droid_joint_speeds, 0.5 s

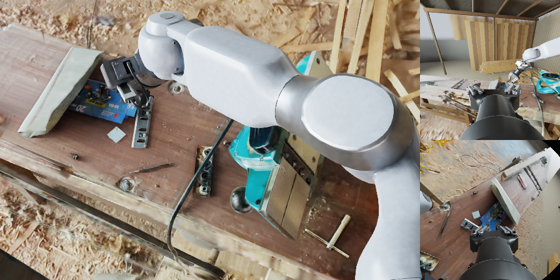R joints -150 -87 90 49 40 -7 -43, 677 107 58, 28 40 -87, 85 33 42, 19. L joints 100 -62 -73 -136 -41 33 21, 420 330 258, 93 -26 -25, -26 -96 0, 90. Camera 121 -26 941, 44 -4 -90, -10 -100 0

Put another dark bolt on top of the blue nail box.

[0.22, -0.01, -0.45, 0.15, 0.87, -0.42, 0.10, 0.80, 0.00, 0.00, 0.00, 0.00, 0.00, 0.00, 0.00, 0.00]
